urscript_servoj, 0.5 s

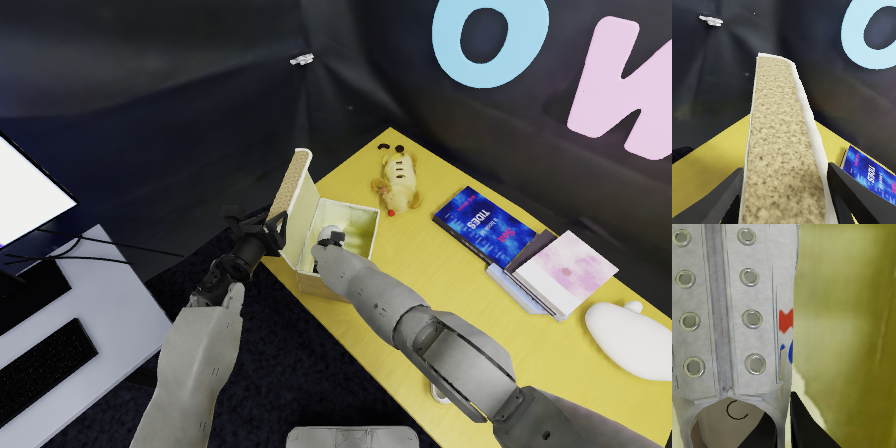R joints -31 7 47 31 -72 -27 -45, 589 66 46, 23 -7 -97, -21 -98 1, 7. L joints -12 16 -4 -103 38 14 11, 579 198 369, 91 -38 -15, -29 -86 43, 51. Torso joints -38. Base. Camera 163 62 996, 53 0 -85, 0 -100 0
servoj([-0.5365, 0.1276, 0.8271, 0.5385, -1.2647, -0.4675, -0.7847]) # right
rq_move(235) # right
servoj([-0.2054, 0.2868, -0.0678, -1.7916, 0.6611, 0.2422, 0.1948]) # left
rq_move(111) # left
set_torso([-0.038])
set_base([0.000, 0.000, 0.0000])

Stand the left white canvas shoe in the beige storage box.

servoj([-0.5365, 0.1276, 0.8291, 0.5326, -1.2644, -0.4675, -0.7719]) # right
rq_move(207) # right
servoj([-0.2049, 0.2890, -0.0678, -1.7864, 0.6553, 0.2397, 0.2024]) # left
rq_move(224) # left
set_base([0.000, 0.000, -0.0001])
